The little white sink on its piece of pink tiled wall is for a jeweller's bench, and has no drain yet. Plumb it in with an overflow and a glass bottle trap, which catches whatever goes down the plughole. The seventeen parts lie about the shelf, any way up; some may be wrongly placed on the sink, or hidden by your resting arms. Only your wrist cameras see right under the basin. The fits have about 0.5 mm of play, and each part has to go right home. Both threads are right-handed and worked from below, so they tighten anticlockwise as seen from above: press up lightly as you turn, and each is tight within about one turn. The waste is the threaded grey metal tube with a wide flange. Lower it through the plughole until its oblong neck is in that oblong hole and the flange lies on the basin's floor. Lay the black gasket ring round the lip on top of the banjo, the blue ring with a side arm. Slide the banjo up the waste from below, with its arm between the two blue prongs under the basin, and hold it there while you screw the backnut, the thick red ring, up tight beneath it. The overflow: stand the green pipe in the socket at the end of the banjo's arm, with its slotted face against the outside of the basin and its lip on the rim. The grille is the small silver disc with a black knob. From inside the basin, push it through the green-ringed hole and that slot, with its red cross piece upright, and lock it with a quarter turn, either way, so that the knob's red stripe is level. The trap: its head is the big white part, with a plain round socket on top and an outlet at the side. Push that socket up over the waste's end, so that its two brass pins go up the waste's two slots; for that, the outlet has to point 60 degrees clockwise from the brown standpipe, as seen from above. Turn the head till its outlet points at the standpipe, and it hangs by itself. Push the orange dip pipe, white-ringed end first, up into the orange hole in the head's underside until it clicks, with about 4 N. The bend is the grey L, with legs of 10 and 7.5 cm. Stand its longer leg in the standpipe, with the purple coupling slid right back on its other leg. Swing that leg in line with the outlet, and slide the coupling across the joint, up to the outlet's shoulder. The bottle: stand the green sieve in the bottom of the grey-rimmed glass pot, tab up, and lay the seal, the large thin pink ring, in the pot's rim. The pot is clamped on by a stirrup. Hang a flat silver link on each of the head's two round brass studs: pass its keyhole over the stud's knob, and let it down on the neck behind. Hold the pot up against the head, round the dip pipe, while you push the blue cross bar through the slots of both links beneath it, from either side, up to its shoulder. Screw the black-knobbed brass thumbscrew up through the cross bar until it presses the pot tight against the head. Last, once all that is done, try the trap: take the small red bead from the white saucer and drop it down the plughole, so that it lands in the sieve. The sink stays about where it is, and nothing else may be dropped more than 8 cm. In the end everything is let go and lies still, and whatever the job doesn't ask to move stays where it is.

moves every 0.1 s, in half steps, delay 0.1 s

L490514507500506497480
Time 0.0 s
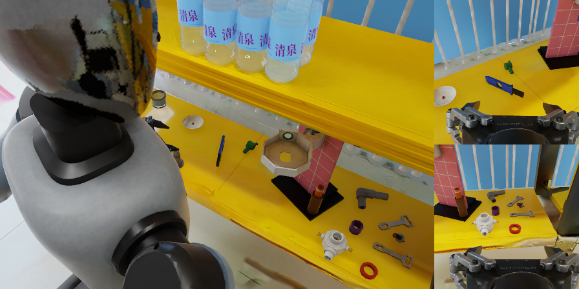C546 R569689314551556565579500438104e446653234 L468692444574560532538502408104e361654346

L482530513500510497480
L463550525499514496460e463472542
L460556528500520492460e461472555
L453566529500520494465
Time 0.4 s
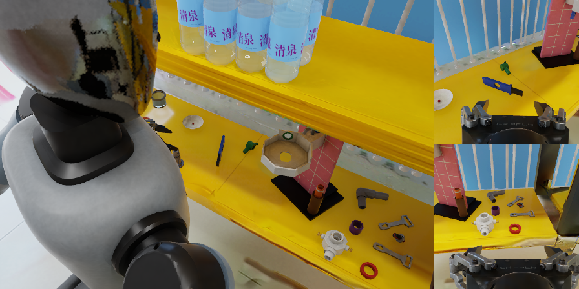C546 R569689314551556565579500438104e446653234 L464698448581555523527501404060e358652352

L457562528499520493482
L470546521500516492493
L477534517500512494500
L489518506500506497500
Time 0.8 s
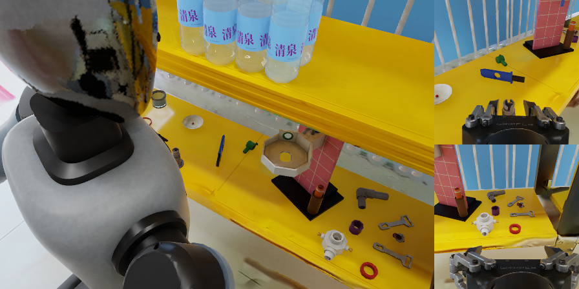C546 R569689314551556565579500438104e446653234 L458707451586550512514501401042e356652361

L494508506
hold
hold
hold
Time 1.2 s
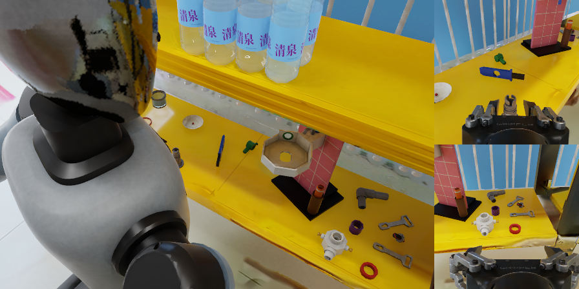C546 R569689314551556565579500438104e446653234 L457708452586550512514501401042e356652365

hold
L514516503497512500500
L527532507497526500500
L528534512500526500500
L524534510499522501500
L520528503499514501494
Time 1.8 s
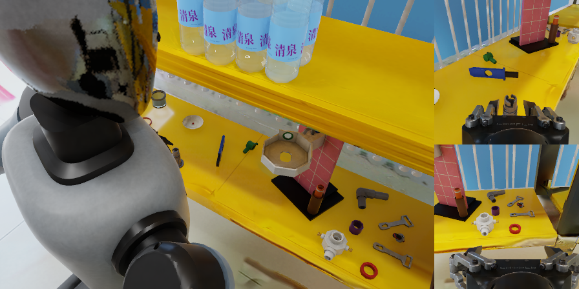C546 R569689314551556565579500438104e446653234 L462714452587550496496499400042e357655376

L517520503500506500494
L511516497500502500490
L510510501500500500493
L504504501500500500479
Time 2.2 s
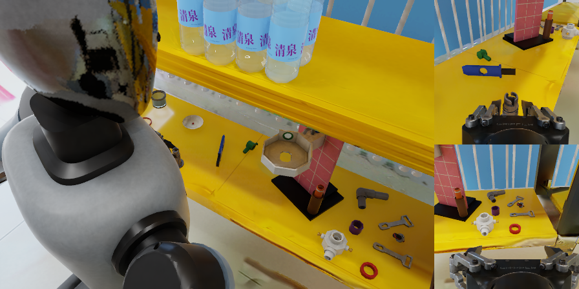C546 R569689314551556565579500438104e446653234 L465717453586550494493500400032e358656380

L501500501500500500481
L500500500500500500488
L500500500500500500491
L500500500500500500491
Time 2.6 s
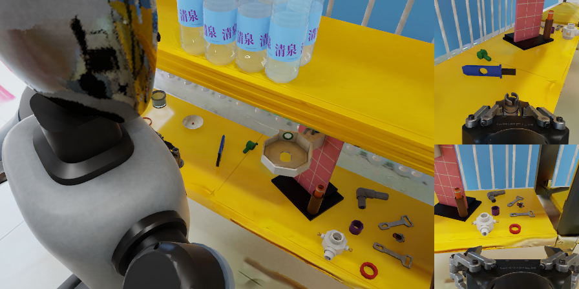C546 R569689314551556565579500438104e446653234 L465717453587550494493500400024e358656380

L500500500500500500491
L500482500
L500466500
L501444501
L500432500
L500454500
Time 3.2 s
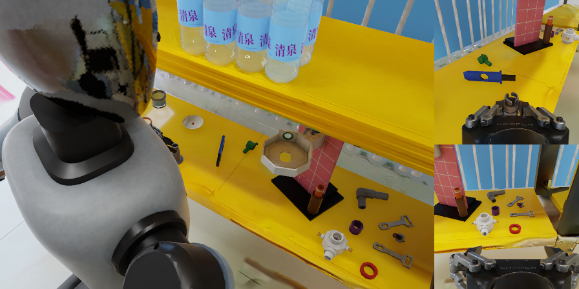C546 R569689314551556565579500438104e446653234 L465709453587550494494499400024e357655380

L500482500
hold
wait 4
R487504518499492490500 L493502476494498491490
R476508535497484480500 L488504450489494486490
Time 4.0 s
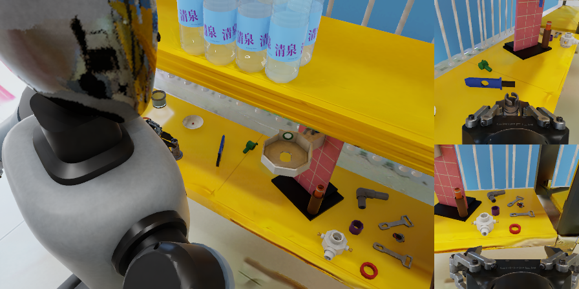C546 R569689316551555566580497440104e445651233 L465705451588547494493499400024e356654376

R460512559495476466489e488450467 L478508418479490476490
R453512575493468453489e499446456 L478504398473488467490
R436518591492460446482 L477510382464484460490
R437518599491458439488 L480510374455480457490
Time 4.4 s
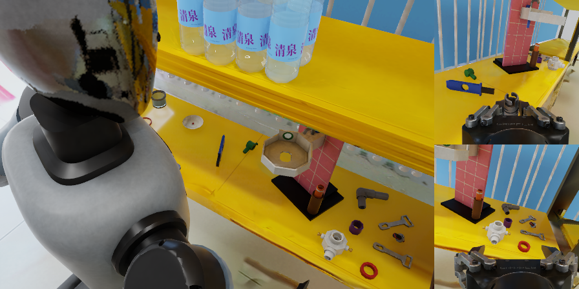C546 R561690330552540575585464461091e445646228 L462705432597524495499481402024e358654358

R434518604491456436483e540510480 L487514378448476459490e511472408
R437514604492456435488e557526481 L494510385444476460490e503466429
R434516604491454436485 L505514394438478466490
R440514604491454436490 L515512407434478467490
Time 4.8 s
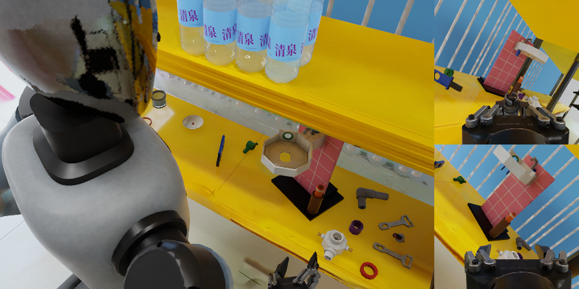C546 R548693351541523588564423491072e452650227 L460706409599495509504444417024e361650341

R441512603492456435494 L530506428431478470490e512478452
R441512603492456435500 L537506441427478474490e500470466
R441512600492456438500e593552509 L551504452422482478490
R446508596492458438500e610548506 L561500468421484480490
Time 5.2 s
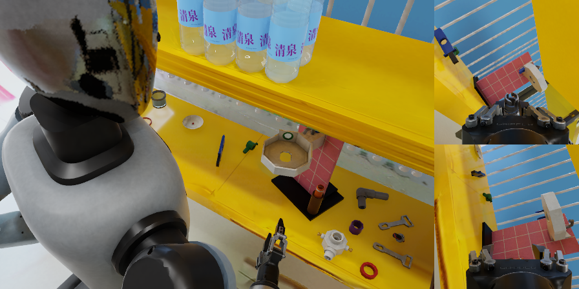C546 R535695372519515597519403512066e465661231 L467707399594487531501409459024e364646331

R447510589492460441500 L574494492422488484490e497480483
R450508586493462445500 L581494505421490488490e489482500
R456508577493466450500 L592488513421496488490
R458506572493468453500e593530532 L597488528424498488490
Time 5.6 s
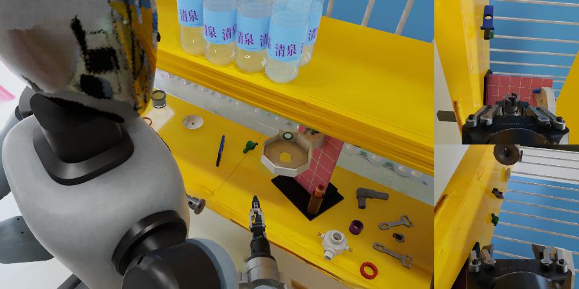C546 R525697390499518598474405517066e484670235 L482709400590503544494402519024e365644328

R467504555495476463500e580518525 L597486545432500491490e505536525
R477504542496482470500 L599484552435502494490e500554554
R487504521497490486500 L590486543445506495490
R497502506 L582484543456504493490
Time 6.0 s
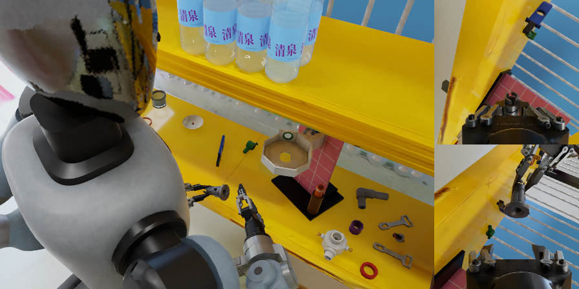C546 R520698399490522597452413515066e496673240 L500709409590521538491424564024e367651334

R500504500 L558494539468502496490e499552579
L542496531476502498490e485538590
Re513496496 L524500507489506500490
Re513496496 L513494499
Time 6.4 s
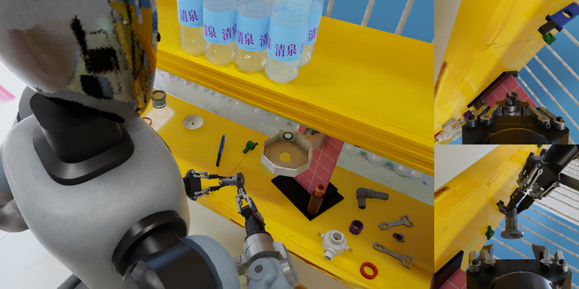C546 R520698399490522597453413515066e497673240 L508709415591526532491437577024e367659344

L504498496
L503500497
L503500497
L503500497
hold
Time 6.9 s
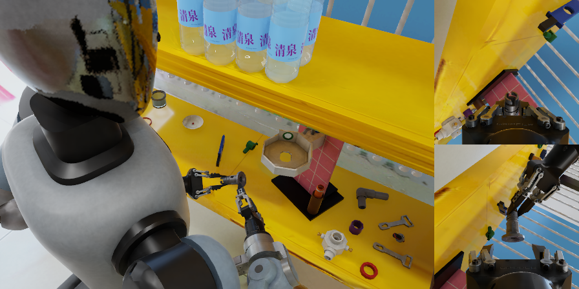C546 R520698399490522597452413515066e498673240 L509709415591526532491437577024e367660346

hold
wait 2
R498504518
R497506534
R494502540501500499500
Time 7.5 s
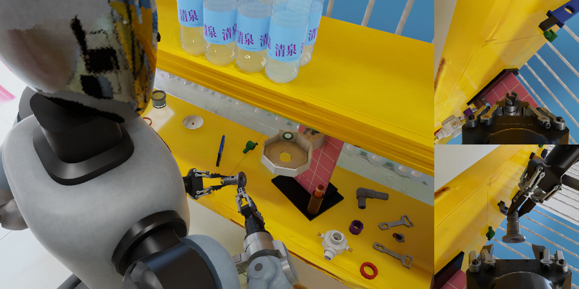C546 R520699402490523597453413515066e499675242 L509709415591526532491437577024e367660346

R496504532
R497504525501500499495
R500504520501500499495
R498502516
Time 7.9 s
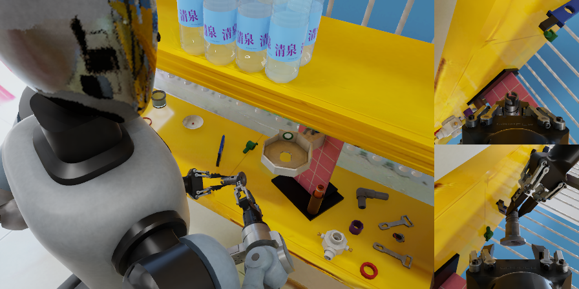C546 R519700407490522597451414515063e499678248 L509709415591526532491437577024e367660346

R498500513
R498500513e510504507
R499502510e510502504
R500502508500500500493
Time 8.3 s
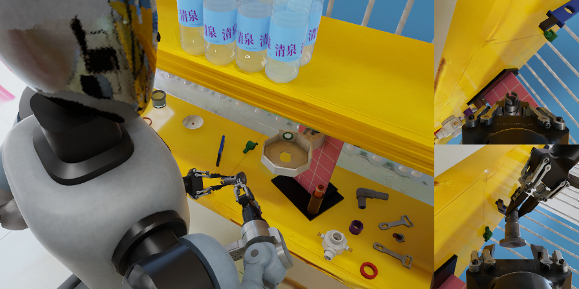C546 R519700410490522597451414514062e500679250 L509709415591526532491437577024e367660346

R499504510500502500493
R499500510500500500495
R499500504500500500482
R501498501500500500483
